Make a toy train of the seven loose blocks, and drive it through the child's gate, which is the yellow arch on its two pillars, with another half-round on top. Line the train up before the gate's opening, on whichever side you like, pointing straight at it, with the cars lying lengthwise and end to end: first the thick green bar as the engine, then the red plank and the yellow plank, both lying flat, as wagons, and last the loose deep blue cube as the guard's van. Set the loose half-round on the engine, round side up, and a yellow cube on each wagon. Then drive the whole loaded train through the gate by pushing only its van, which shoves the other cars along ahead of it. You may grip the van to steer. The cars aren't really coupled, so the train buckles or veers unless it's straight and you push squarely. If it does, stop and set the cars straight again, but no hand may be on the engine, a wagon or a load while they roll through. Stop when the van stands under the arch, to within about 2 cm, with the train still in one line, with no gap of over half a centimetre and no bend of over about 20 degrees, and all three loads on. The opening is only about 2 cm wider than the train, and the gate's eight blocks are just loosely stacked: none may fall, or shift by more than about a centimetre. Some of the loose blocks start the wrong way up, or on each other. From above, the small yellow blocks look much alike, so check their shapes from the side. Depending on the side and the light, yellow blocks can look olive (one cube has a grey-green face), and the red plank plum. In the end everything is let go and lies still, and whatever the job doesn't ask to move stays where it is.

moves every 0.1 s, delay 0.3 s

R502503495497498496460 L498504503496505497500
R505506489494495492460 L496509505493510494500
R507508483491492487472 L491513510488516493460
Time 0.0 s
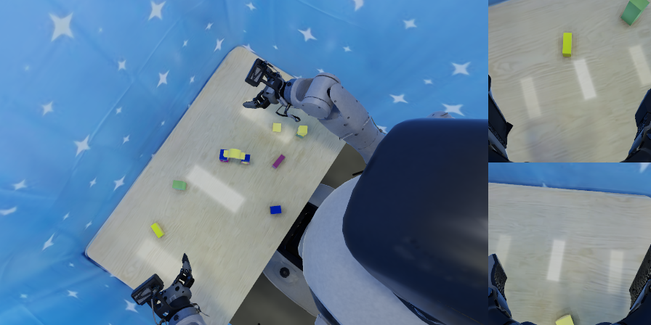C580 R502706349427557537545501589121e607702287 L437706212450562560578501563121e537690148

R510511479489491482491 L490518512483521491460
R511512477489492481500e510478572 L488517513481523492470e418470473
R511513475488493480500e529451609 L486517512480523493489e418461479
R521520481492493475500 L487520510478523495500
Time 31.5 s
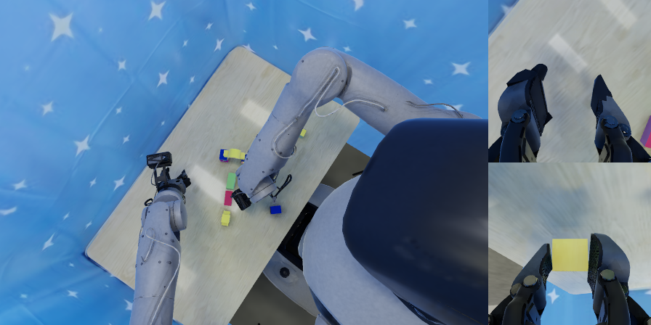C580 R518745279527594519442500582035e536632316 L439729284489583555598501518039e455636180

R499502498
hold
hold
hold
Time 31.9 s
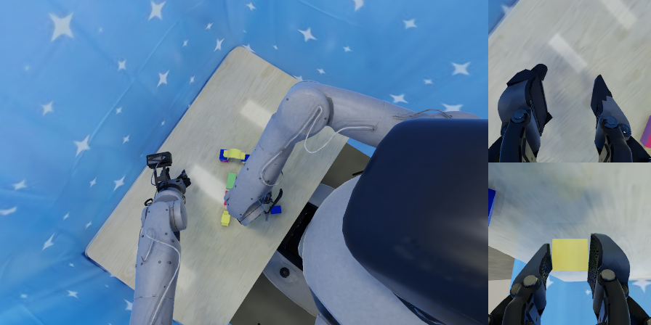C580 R517748273532591525438501578035e530639305 L439729284489583555598501518039e455636180

hold
R499509500500499500490
R498519500500498500490
R499518499
R500511498
R500507498
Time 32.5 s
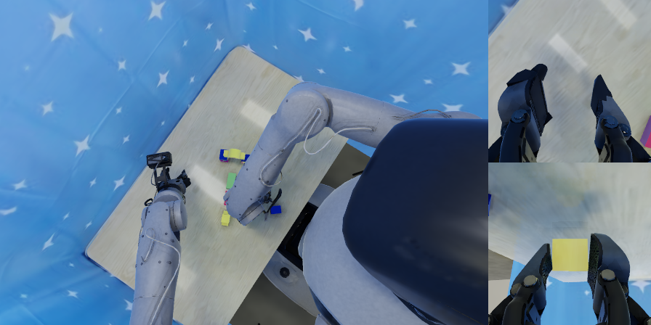C580 R516752274532591525437500578035e530640304 L439729284489583555598501518039e455636180

R500506499
R500503499500500500514
R500501499500500500510
R500500499500499500506
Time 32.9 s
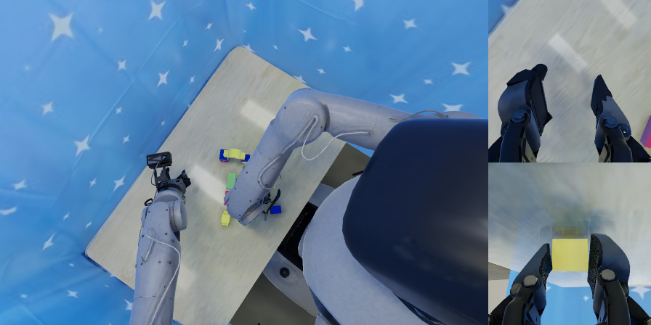C580 R516755274532591525437500577035e530643302 L439729284489583555598501518039e455636180

hold
hold
hold
R500490500
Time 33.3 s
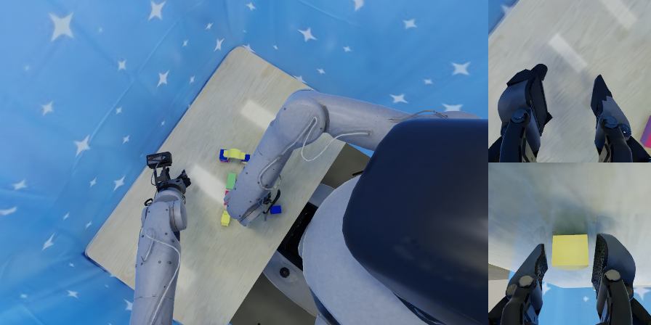C580 R516755273532591526436500577044e530643302 L439729284489583555598501518039e455636180

R500480500
R499468509495501506500e510473534
R499461519490501512500e522463556
R500463537486501516500
R501468549484501518500
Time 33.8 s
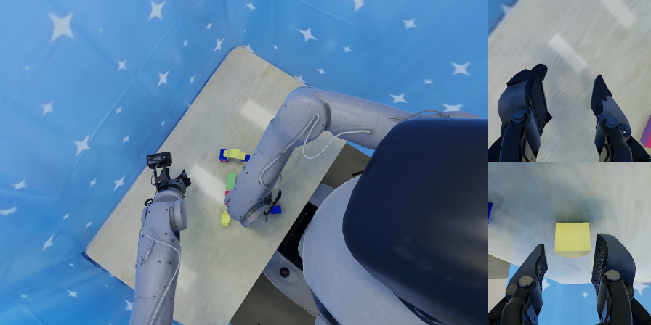C580 R516749274529593524436500577044e533637309 L439729284489583555598501518039e455636180

R504475558484502518500
R505480561484503518500
R507484561484503517500e597494554
R506486562484503518500e601505540
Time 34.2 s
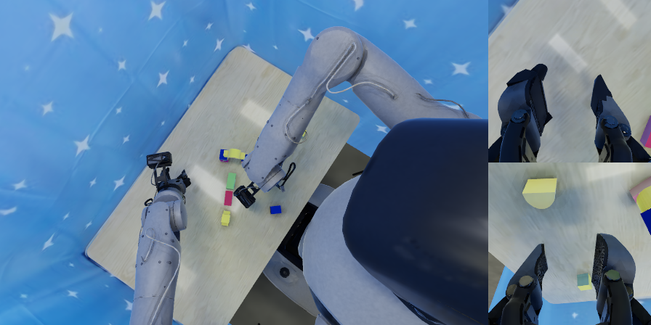C580 R516737290504600503434501575044e553625333 L439729284489583555598501518039e455636180

R506490561483505518500
R506492562484505518500
R505495559486505516500
R504498553488504513500
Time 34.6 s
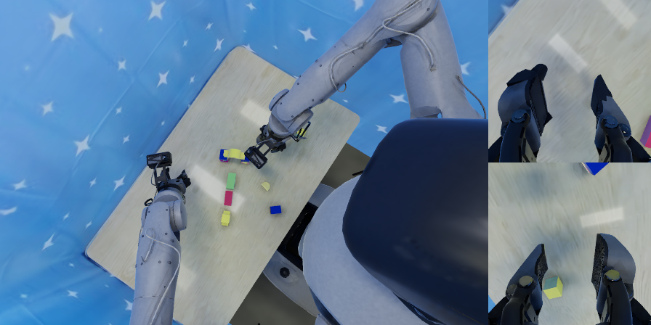C580 R518732312478595479433501574044e587623349 L439729284489583555598501518039e455636180

R503500538492503509500
R503502526495503506500e517513498
R502501512497501503500e510509499
R500501505
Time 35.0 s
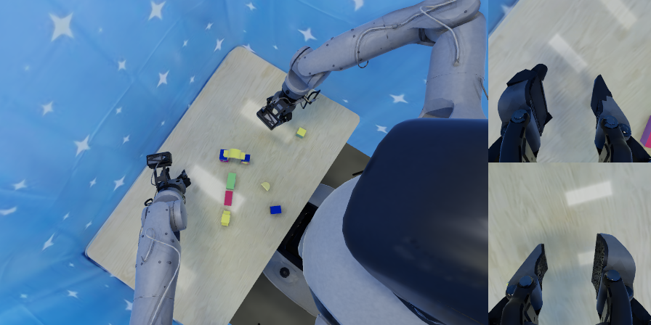C580 R519730331459584464435501576044e608627350 L439729284489583555598501518039e455636180

hold
hold
hold
hold
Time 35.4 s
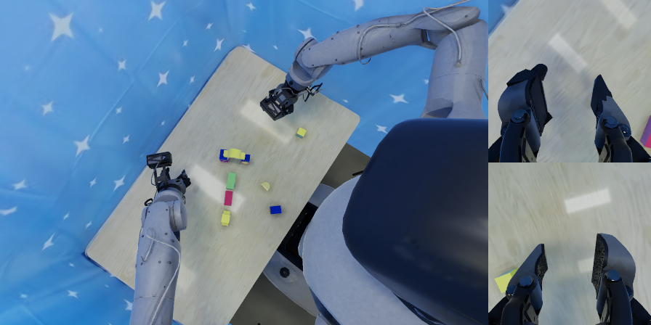C580 R520731334457582462435501576044e611630350 L439729284489583555598501518039e455636180

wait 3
L512498499497504499522
L523496498494508499522
L542494497490515499514
L555495495487520500500
L561498496486523501500
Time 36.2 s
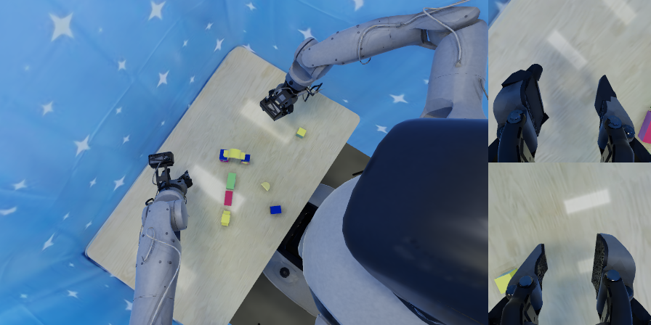C580 R520731334457582463435501576044e611630350 L443729283492585552599501513058e454634182

L561502495485523501500e501500526
L561506495485523503500e503505531
L563507497486523504500
L563511496486523505500
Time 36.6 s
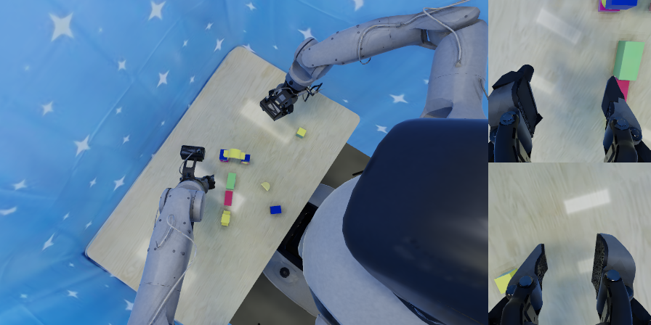C580 R520731334457582463435501576044e611630350 L467729280504595532598502482060e455631190

L561513495486523506500
L559518494486523508500e521516550
L558521495487523509500e527522551
L553525496489520507500
